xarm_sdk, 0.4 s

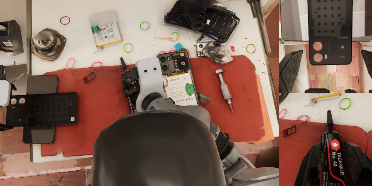R 265 18 26, 70 34 -63, 22 -94 -27, 30. L 220 280 47, -5 -45 -89, -100 8 2, 82. Camera 44 20 731, 26 -3 -97, -10 -100 0
right.set_servo_cartesian([264.9, 17.6, 25.9, -156.6, -46.9, -4.4])
right.set_gripper_position(315)
left.set_servo_cartesian([220.3, 280.2, 46.9, 178.9, -26.8, -94.4])
left.set_gripper_position(844)

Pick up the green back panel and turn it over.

right.set_servo_cartesian([259.5, 21.3, 23.8, -156.9, -46.3, -2.7])
right.set_gripper_position(0)
left.set_servo_cartesian([222.1, 286.0, 50.8, 179.6, -26.3, -93.3])
left.set_gripper_position(845)
